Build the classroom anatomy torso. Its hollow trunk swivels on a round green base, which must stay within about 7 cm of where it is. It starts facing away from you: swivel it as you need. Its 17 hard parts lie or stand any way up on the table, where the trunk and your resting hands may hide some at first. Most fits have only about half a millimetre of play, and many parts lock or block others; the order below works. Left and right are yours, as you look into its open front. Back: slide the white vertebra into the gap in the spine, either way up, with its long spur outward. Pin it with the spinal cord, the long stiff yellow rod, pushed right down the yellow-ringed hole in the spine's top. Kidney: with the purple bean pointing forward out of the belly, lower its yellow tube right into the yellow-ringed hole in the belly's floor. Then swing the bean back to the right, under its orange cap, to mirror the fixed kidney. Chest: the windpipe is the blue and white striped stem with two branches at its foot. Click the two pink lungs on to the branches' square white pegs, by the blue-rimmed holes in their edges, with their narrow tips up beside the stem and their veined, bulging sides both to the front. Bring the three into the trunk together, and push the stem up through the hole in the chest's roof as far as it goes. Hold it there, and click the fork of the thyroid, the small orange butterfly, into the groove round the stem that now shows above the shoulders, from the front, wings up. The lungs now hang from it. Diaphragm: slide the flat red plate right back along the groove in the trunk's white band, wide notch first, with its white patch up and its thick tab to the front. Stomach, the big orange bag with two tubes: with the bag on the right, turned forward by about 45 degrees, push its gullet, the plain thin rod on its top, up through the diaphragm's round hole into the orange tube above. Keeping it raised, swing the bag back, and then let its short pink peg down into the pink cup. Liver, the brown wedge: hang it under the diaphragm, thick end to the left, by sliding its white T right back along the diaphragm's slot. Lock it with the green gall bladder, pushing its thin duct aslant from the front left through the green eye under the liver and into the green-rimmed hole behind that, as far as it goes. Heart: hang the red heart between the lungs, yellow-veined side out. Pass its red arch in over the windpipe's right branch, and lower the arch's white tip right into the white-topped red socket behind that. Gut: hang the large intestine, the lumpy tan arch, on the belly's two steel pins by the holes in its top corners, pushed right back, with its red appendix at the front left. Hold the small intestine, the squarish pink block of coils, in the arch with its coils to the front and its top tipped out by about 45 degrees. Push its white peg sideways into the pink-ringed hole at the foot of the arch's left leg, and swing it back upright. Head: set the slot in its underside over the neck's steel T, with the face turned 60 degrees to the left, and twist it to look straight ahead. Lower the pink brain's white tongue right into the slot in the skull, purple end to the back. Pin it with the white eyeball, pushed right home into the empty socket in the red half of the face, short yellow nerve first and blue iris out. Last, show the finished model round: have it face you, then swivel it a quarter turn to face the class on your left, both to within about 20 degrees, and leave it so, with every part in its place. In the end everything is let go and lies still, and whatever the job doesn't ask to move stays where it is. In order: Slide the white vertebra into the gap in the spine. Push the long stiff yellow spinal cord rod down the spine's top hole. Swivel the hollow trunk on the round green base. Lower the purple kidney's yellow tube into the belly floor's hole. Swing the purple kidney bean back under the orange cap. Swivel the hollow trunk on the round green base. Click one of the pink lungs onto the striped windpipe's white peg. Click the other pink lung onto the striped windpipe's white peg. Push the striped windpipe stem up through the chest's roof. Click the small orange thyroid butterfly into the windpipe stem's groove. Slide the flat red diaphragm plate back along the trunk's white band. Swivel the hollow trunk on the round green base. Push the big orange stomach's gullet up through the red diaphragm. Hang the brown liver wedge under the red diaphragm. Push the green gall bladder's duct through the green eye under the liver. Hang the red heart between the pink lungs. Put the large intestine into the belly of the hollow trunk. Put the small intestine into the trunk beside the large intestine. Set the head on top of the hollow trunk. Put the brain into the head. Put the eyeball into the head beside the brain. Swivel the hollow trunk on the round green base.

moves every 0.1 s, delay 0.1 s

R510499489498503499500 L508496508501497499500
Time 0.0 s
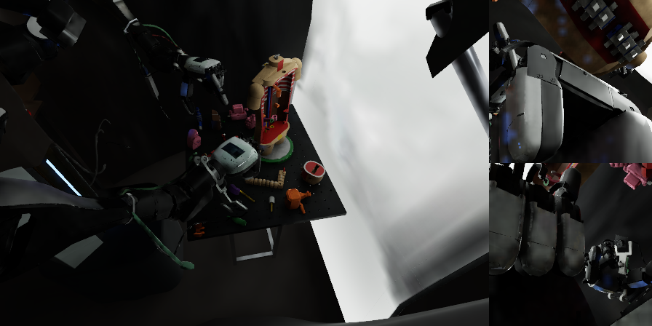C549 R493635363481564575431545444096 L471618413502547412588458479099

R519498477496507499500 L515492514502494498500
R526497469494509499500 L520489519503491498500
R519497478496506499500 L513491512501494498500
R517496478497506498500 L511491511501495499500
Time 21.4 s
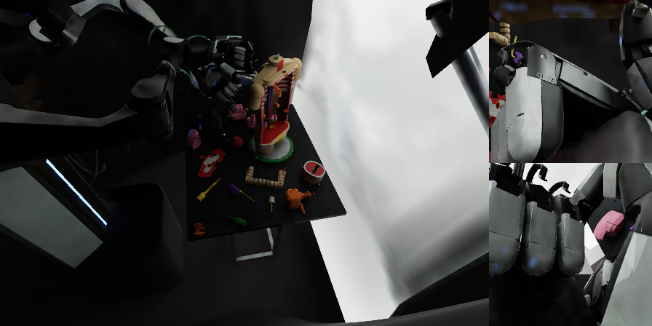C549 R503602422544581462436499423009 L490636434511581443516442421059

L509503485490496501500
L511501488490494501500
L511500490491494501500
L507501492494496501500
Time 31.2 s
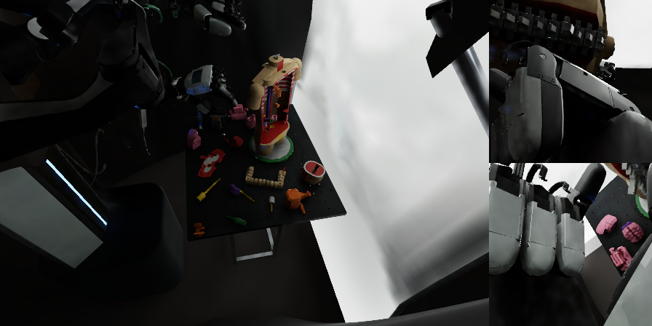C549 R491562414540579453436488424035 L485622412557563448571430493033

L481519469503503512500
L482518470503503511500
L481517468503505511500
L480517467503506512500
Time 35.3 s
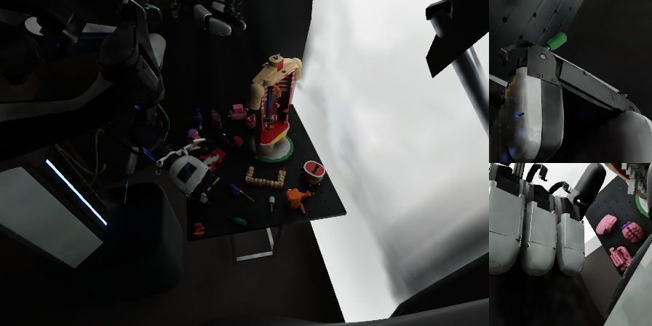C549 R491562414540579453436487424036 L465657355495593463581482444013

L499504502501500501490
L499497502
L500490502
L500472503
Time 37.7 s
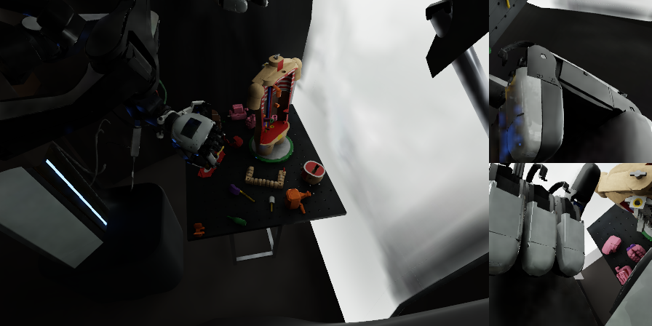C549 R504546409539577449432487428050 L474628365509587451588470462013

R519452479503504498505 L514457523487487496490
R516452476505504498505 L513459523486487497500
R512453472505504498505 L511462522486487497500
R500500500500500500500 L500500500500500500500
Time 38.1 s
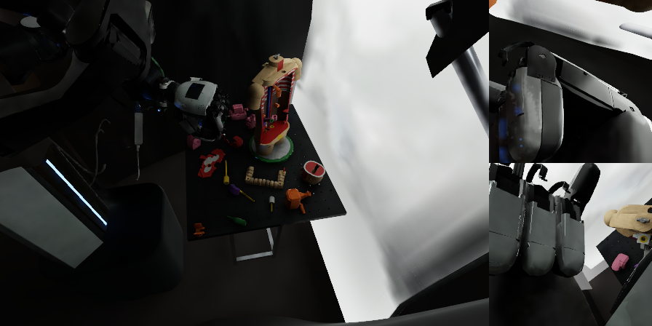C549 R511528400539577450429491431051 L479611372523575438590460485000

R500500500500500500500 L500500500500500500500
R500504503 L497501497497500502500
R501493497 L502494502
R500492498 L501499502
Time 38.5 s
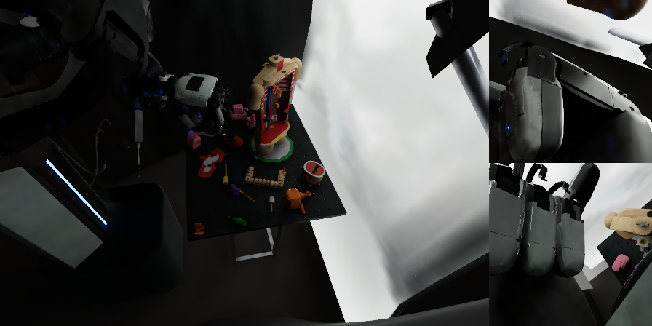C549 R511527400539577450429491430051 L480609373525573436591459488000

R500498500
hold
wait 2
L497510497501500507531
L494520494502499515531
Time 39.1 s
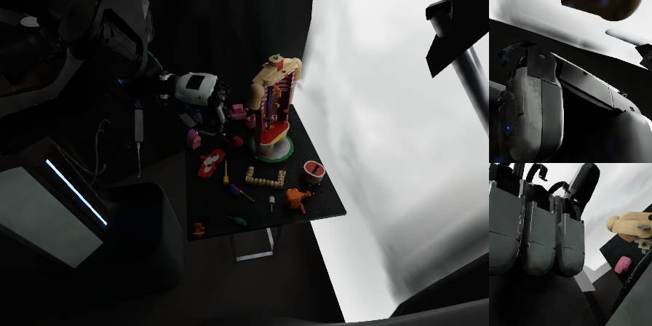C549 R511525399539578450428492431051 L480610373524574437591460489002

L496529493502498518525
L500532493502497517515
L505535496503496517509
L508536497503495516507
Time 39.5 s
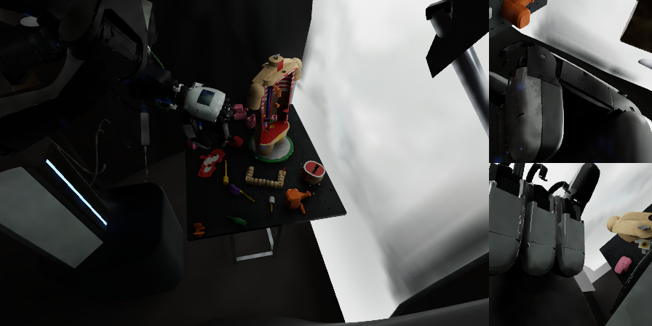C549 R511525399539578450428492431051 L478621372509580440598483491023

L506525498501497510505
L506525499501497510505
L507527500502496511500
L508528501502495510500
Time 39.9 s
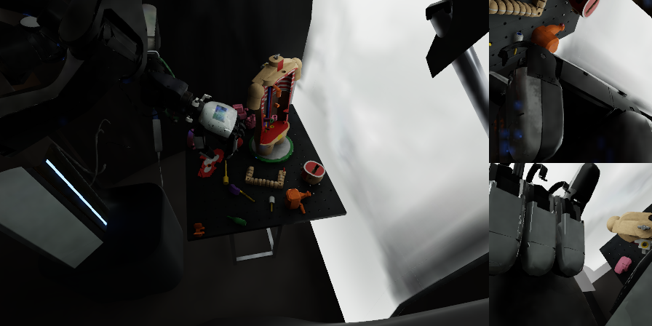C549 R511525399539578450428492431051 L481632372498582442600499496025

L506523501501496508500
L504519500501497506500
L504516500501497505500
L503513500501498504500
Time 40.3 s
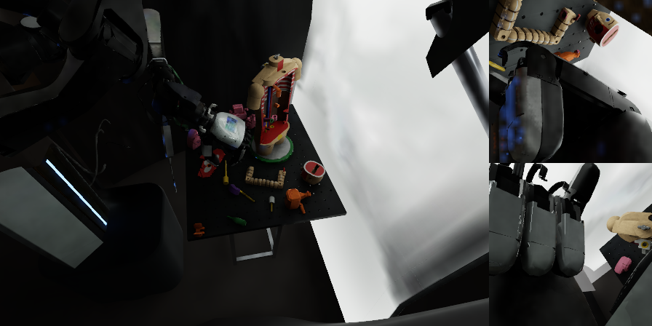C549 R511525399539578450428492431051 L483640373493582443599510502025

L502510500501498503500
L501509500500499503500
L501509500500499503500
L502509500501498503500
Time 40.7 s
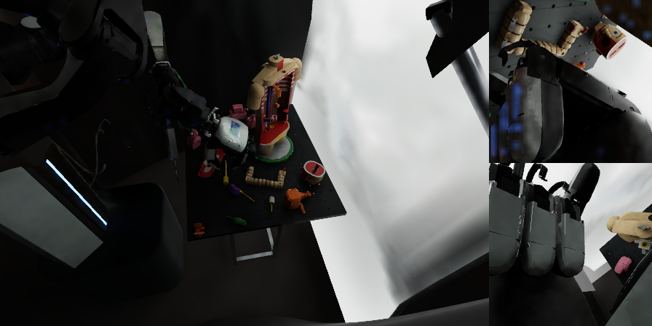C549 R511525399539578450428492431051 L484644374491582444599514505025

L502509500501498503500
L501506499
L500503499
hold
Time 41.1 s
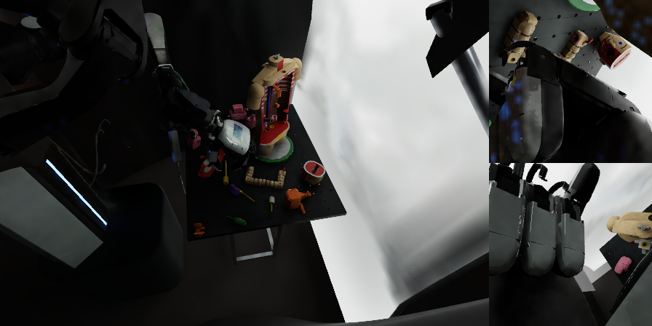C549 R511525399539578450428492431051 L485646374490582444598517507025

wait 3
L498515494
L496528488500501500500
L495525490
L496518491
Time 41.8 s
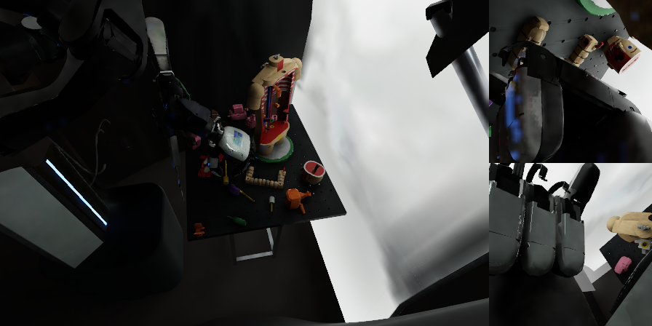C549 R511525399539578450428492431051 L484652372489582444598517507026

L500514493
L501510497500500499490
L499507499500501500490
L499505499500501500494
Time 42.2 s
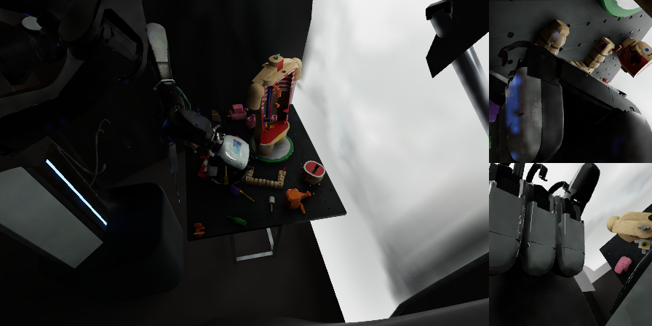C549 R511525399539578450428492431051 L484657370489582444598517506024

L499505500
L498504500500500501481
L498504500500500501482
L498503500500500501490
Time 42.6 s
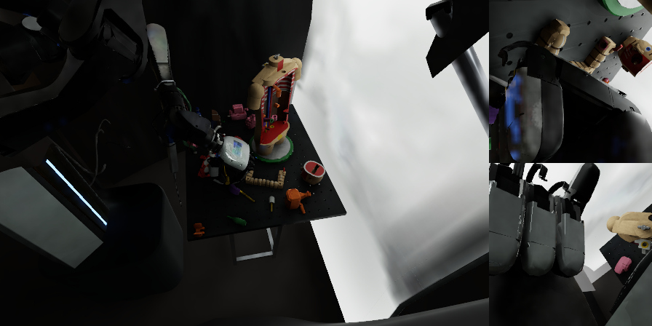C549 R511525399539578450428492431051 L484657370490582444599516505013

L498503500500500501490
L498503500500499501490
L498496500
L499490501
L500472505
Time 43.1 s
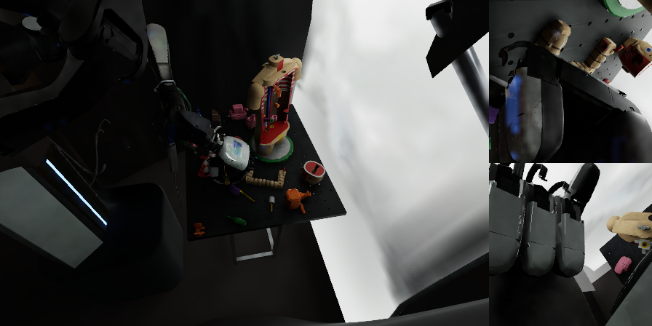C549 R511525399539578450428492431051 L484657370489582444598517506012

L504455509500500499492
L508463507500499497492
L506482504499499497492
L501497503
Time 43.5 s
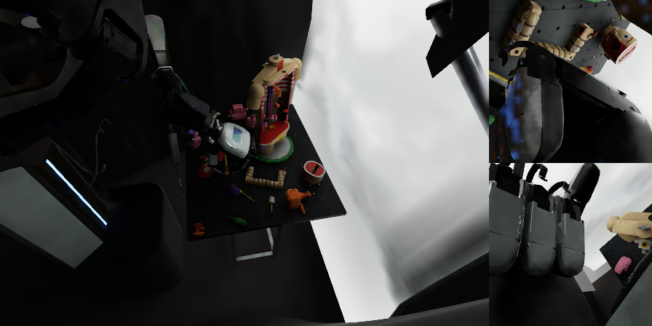C549 R511525399539578450428492431051 L484646372489583445598517506011

hold
L501497500
L501497500
L501497500
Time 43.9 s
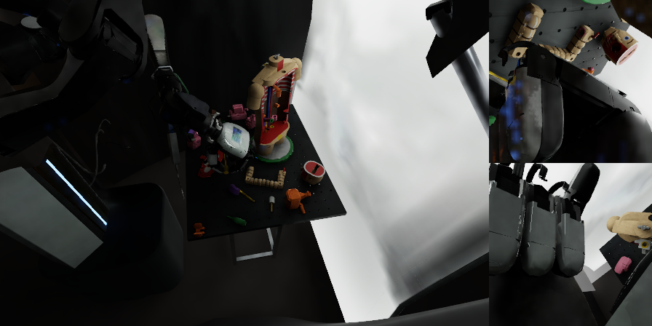C549 R511525399539578450428492431051 L484647372489582445598517506011

L501498500
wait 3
L493488494495501499492
R500499500 L486477488491502498492
L482471485489503498492
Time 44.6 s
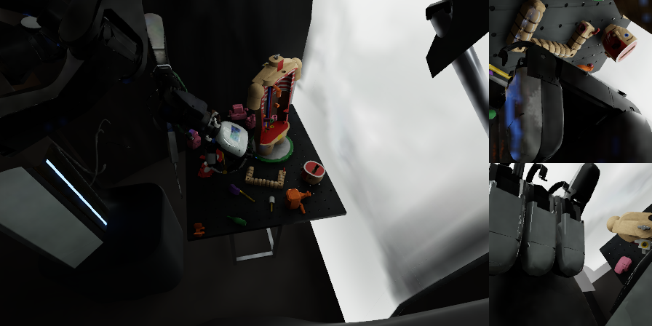C549 R511525399539578450428492431051 L482644370489580441598517505011

L483468492487501497492
L485465499485498496492
L490474504490498497492
L493474510490496496492
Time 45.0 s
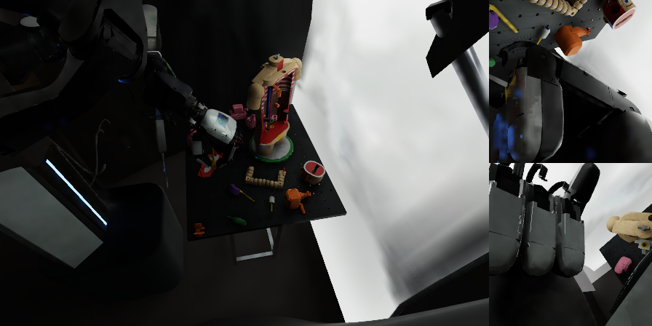C549 R511525399539578450428492431051 L476631366492568427599514502011

L494469512485494496492
L496479511491496497492
L500480516491495497492
L500474515487493496492
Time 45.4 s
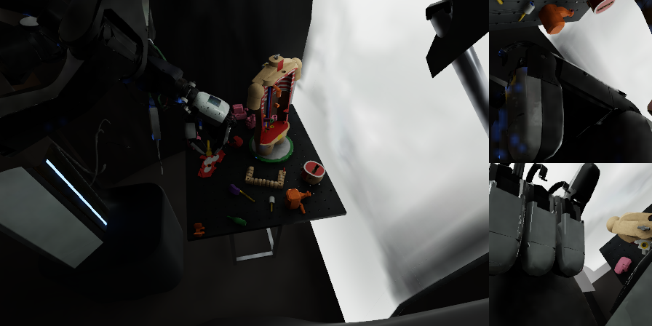C549 R511525399539578450428492431051 L474622369500555417599510507011

R499511494498504494500 L502469521485491495492
R498521488495507488500 L504468524485489495492
R494528488494507485500 L506470525486489495492
R493530486495506484500 L507470525486490494492
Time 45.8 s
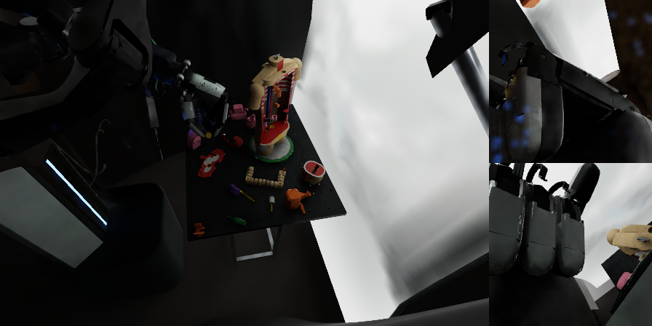C549 R510528397545571446424499435051 L475610375514536408598507517011

R495517490497503490500 L505482517492494496492
R491515491499501490500 L506483518493494496492
R487514489502502485500 L508477519489492495492
R489513492500501489500 L506482516492494496492
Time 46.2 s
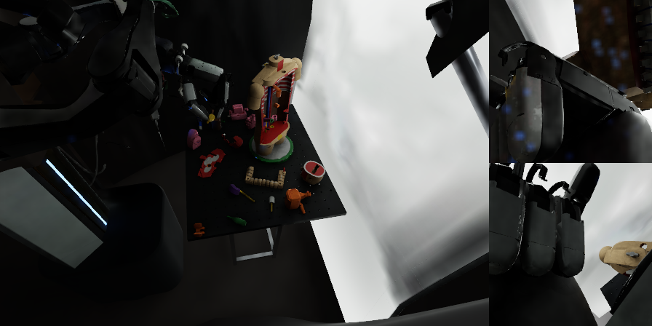C549 R507535393554561442421512439052 L478601382525520405596504526011

R487516493500499491500 L509483519492493496492
R483514491503498487500 L511478521489492495492
R485511491503499489500 L509481517492494496492
R484513492503497491500 L511482520492493496492
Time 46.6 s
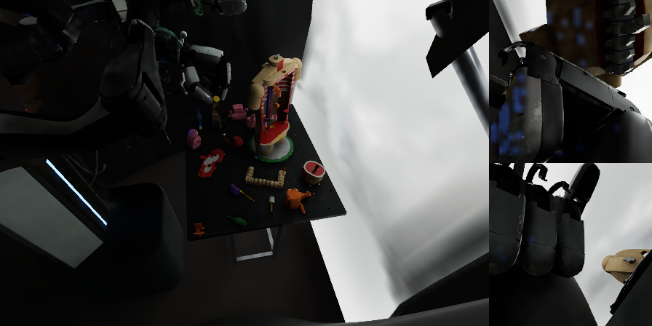C549 R502539391564552444425526439052 L481593388535505406594503535011

R480512491505496488500 L514478522490493495492
R482510491504497489500 L512481519492494495492
R482511491504496491500 L515481522492493495492
R480510490506494491500 L517479523491493494492
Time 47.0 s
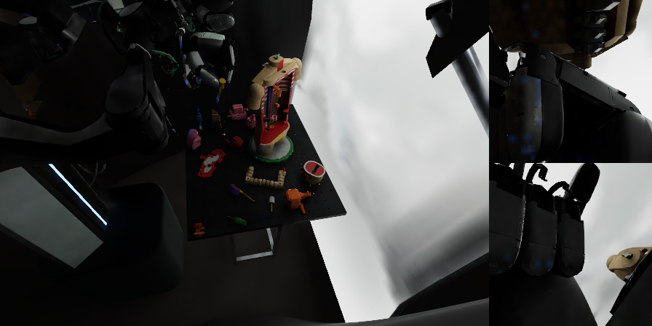C549 R495543388573545450433540438052 L485585395542491410591502542011

R480509490506494492500 L517479522492493494492
R480508490506494493500 L519480522492493494492
R479508489507494492500 L521479522491494494492
R479507489507494492500 L522479522492494494492
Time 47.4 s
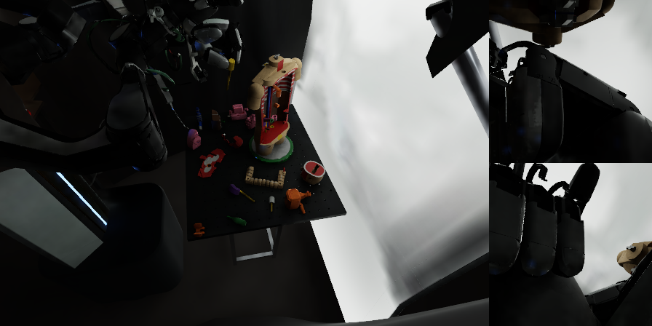C549 R487546385582540460443554438052 L491576402548475416587501549011

R488506493504496496500 L524479521492494494492
R496503497 L527478519492494494492
L528478516493495494492
L517487508496498496492
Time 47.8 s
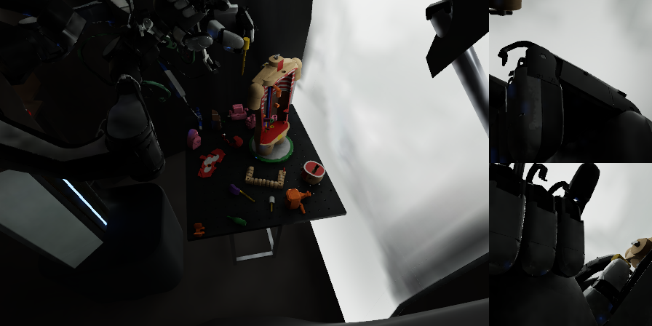C549 R483548382586537465449559438052 L501567411552461424583501557011

L516489505497498497492
L518488504496498497492
L520487503496498497492
L517489502497499497492
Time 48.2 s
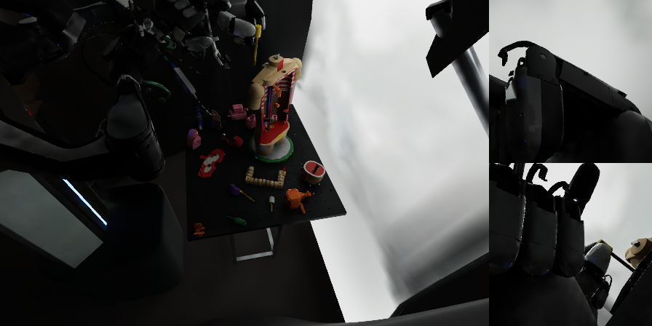C549 R483548382586537465449560438052 L507562414553454428581500559011

L513491501498499498492
L511493501498499498492
L508495500
L504502500
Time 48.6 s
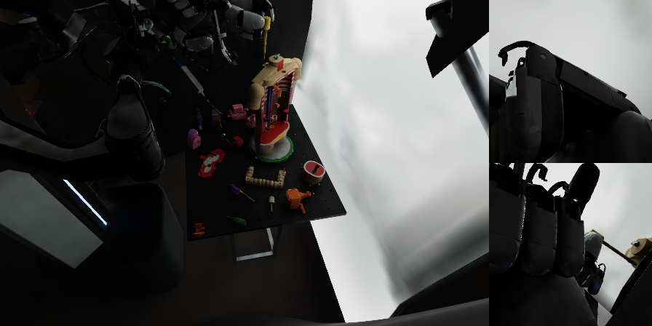C549 R483548382586538465449560438052 L512559415552450431580500561011

L502506499
L501508499
L501508499
L501506499
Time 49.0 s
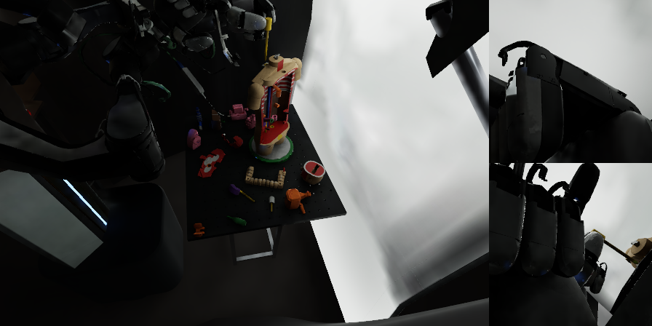C549 R483548382586538465449560438052 L513560415552449431580499561011

L501505500
L501505500
L501504500
L501502500
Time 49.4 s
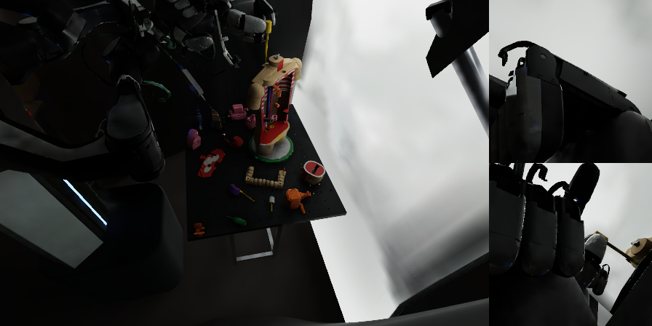C549 R483548382586538465449560438052 L513561415552449431580499561011

hold
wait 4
L499502499501501499492
L498502499501501498492
L498504500
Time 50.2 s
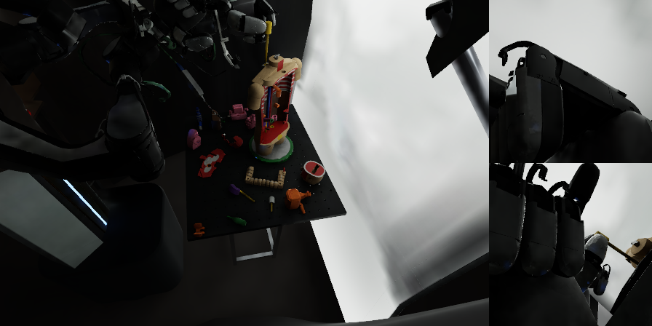C549 R483548382586538465449560438052 L513562415551449431580498560011

L499504500
L500505500
L500504501
L500505500
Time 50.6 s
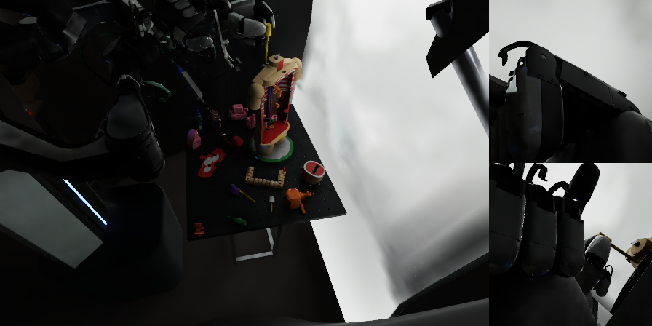C549 R483548382586538465449560438052 L512563414550449430580497560011

L500506500
L500507500
L500508500
L500508500
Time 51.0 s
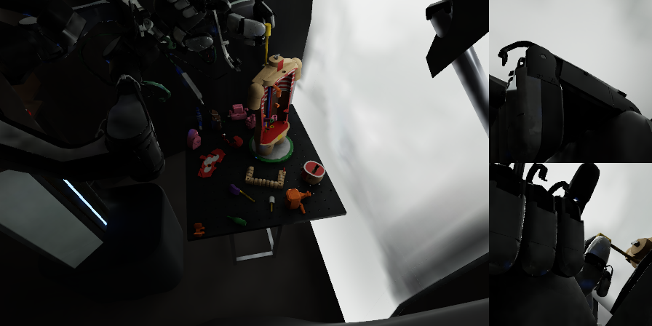C549 R483548382586538465449560438052 L512563415549447431580497560011

L500508500
L500508500
L500508500
L501507500
L501507500
L501507500
L501506500
L501506500
L500506500
L500506500
L501506500
L501506500
L500506500
L501506500
R499503501498499504500 L501506499
R498506502497498506500 L500506499
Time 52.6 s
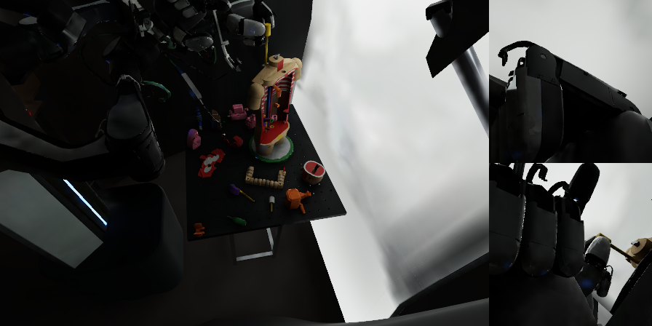C549 R483548382586538465449560438052 L512563415549447431580496560011

R497506501498497506500 L500506500
R497504501498498506500 L501506500
R497505501498498506500 L501506500
R497506502498498506500 L501506500
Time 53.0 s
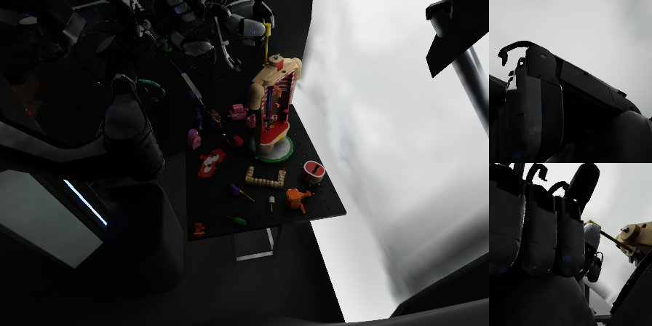C549 R482551383583545467446552434052 L512563415549447431580496560011

R498504501498498504500 L500506500
L500506500
L501506499
L501506499
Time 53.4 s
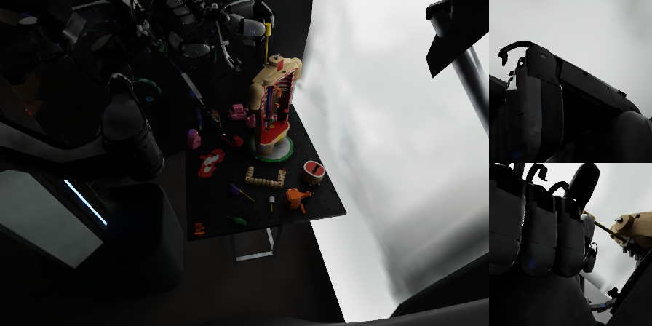C549 R482552383582548468445548432052 L512563415549447431580496560011

L500506499
L500506500
L501506500
L501506499
L500506499
L500506500
L501506500
L501506499
L500506499
L500506500
L501504500
L501501500
L500498500
L500496500
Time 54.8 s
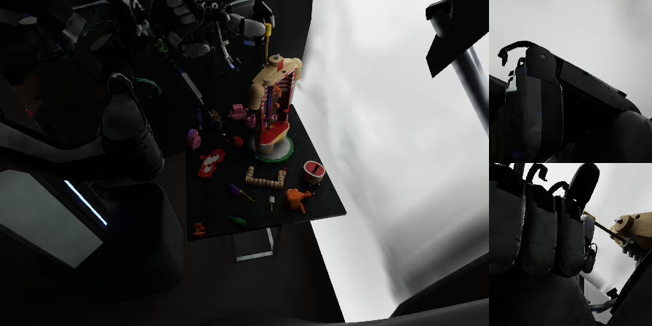C549 R482552383582548467445548432052 L512563415550448430580496560010

L501497501
L502497503
L502500502
L501503502
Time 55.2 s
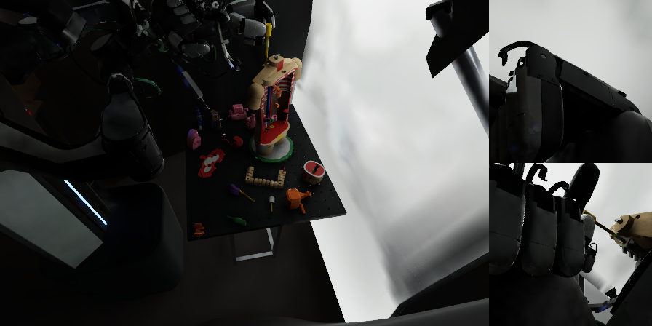C549 R482552383582548467445548432052 L513563415550449430580497559010

L500505502
L501506501
L501506500
L501505500
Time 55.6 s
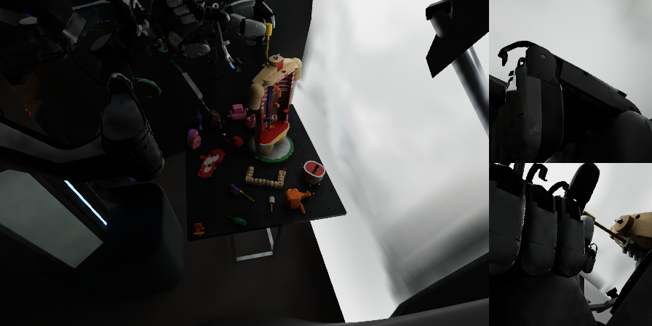C549 R482552383582548467445548432052 L513563415550447431580497560009

L500504500
L500504499
L500504499
L500504499
L500504499
L500504499
L500504499
L500504499
L500504499
L500504499
L500504499
L500501499
L500499499
L500497499
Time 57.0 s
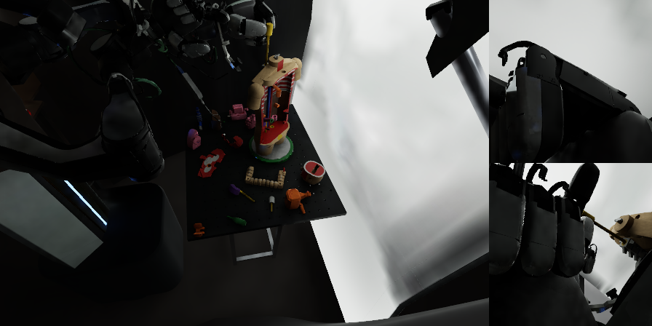C549 R482552383582548467445548432052 L513563416550448431580496560008

L499496499
L499494500
L500492500
L500493500
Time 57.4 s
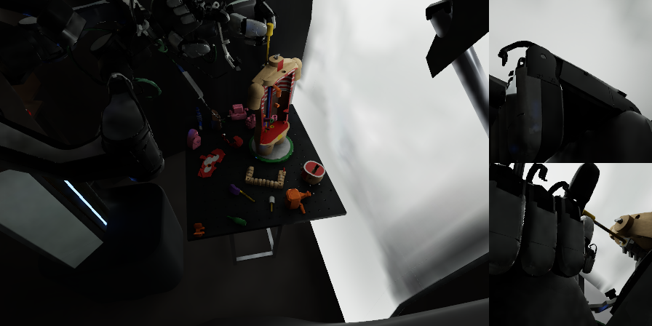C549 R482552383582548467445548432052 L513563415551450430580497560007

L499493500
L499493500
L499493500
L499493500
L500493501
L500493501
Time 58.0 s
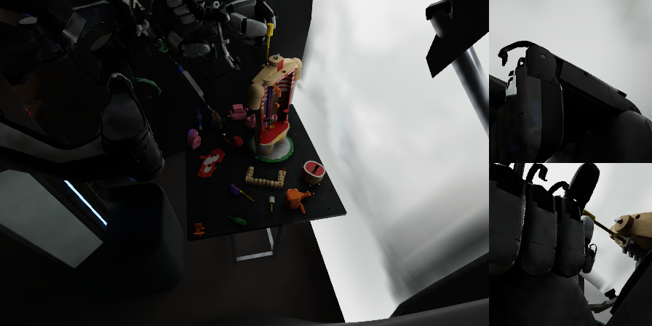C549 R482552383582548467445548432052 L513563415551450430580498560007

L500494500
L499495500
L500496501
L500497501
L500498501
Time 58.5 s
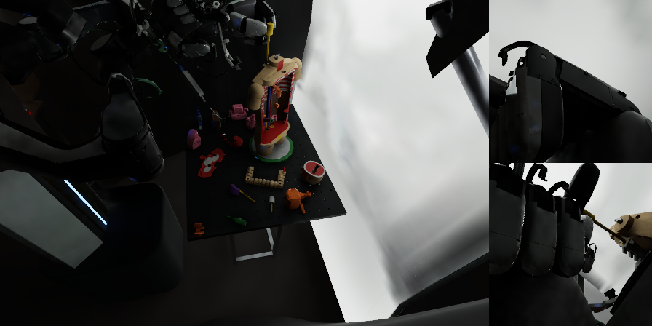C549 R482552383582548467445548432052 L513563415551450430580498560007

hold
hold
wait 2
L500501502501500499496
L500501502502500497496
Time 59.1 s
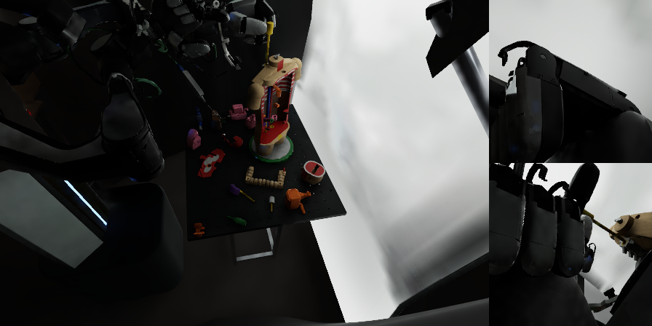C549 R482552383582548467445548432052 L513562415550449430580497560007

L500503502
L501505501
L501504501
L501504500
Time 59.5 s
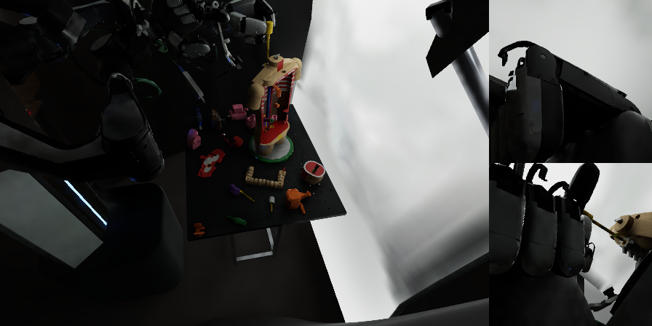C549 R482552383582548467445548432052 L513562415549449429580494560007

L500504500
L500504500
L500504499
L500505499
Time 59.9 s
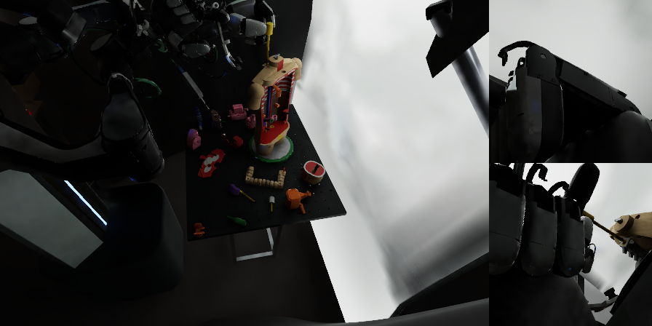C549 R482552383582548467445548432052 L513563416549449429580494560007

L500505499
L501505499
L501503500
L500502500
